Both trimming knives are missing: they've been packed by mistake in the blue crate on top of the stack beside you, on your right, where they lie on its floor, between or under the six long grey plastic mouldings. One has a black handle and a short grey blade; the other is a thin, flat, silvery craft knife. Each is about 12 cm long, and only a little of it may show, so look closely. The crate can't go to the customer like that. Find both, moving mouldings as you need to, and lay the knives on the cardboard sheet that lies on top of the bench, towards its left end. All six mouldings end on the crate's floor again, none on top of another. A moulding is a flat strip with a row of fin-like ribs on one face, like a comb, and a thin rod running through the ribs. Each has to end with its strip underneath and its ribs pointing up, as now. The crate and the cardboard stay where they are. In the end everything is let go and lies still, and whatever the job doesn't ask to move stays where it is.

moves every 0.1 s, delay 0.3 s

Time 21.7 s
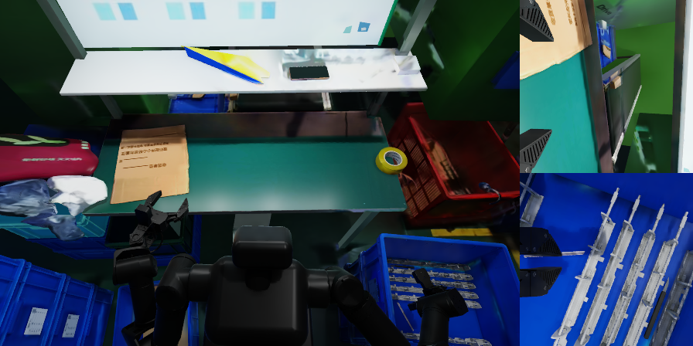C559 R672839275498600495595503530015e613730232 L417754377527529592596502471108e417768244

R499500498e500500500
hold
hold
hold
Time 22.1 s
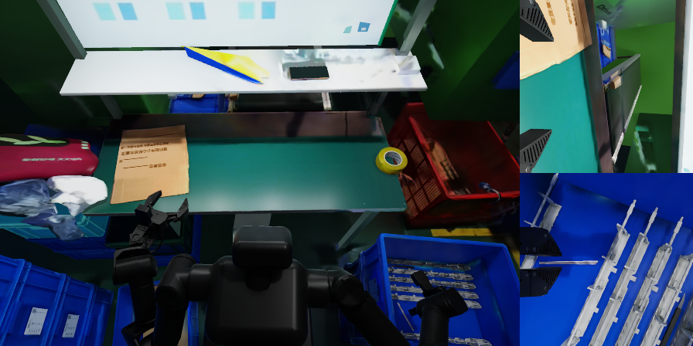C559 R671838272497599490594506533015e613730231 L417754377527529592596502471108e417768244

hold
R500515498
R500529496
R498530496
R499525498
R500521499
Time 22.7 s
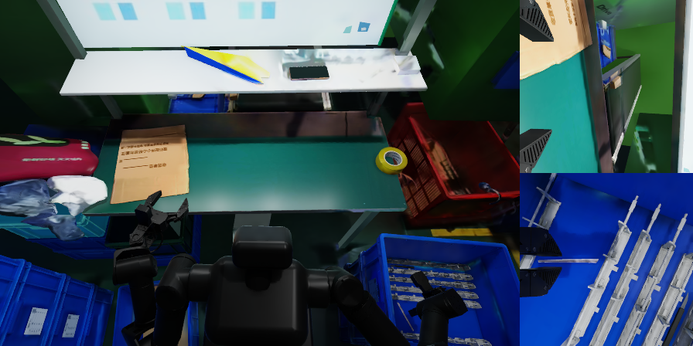C559 R672844270497599490594506533015e613732233 L417754377527529592596502471108e417768244

R499518499
R499514499
R499512500
R499510500
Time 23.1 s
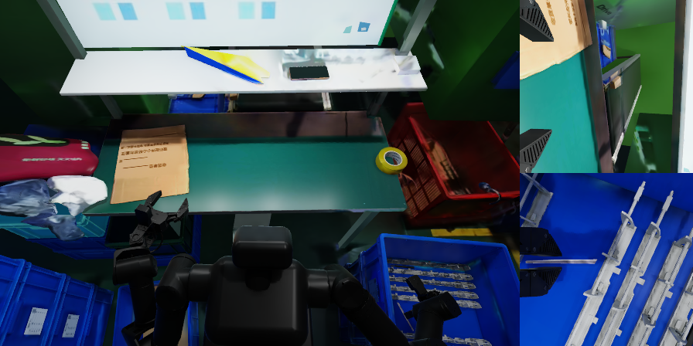C559 R672852269497599490594506532015e613736236 L417754377527529592596502471108e417768244

R500508500
R500505500
R500505501
R499507501
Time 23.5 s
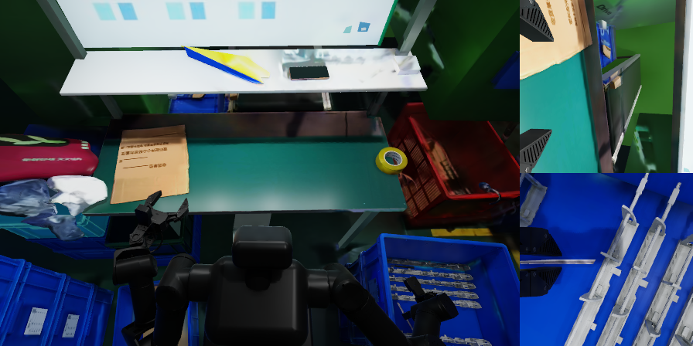C559 R672856269497599490594506532015e613738238 L417754377527529592596502471108e417768244

R499508500
R499505500
R499505500
R499503500
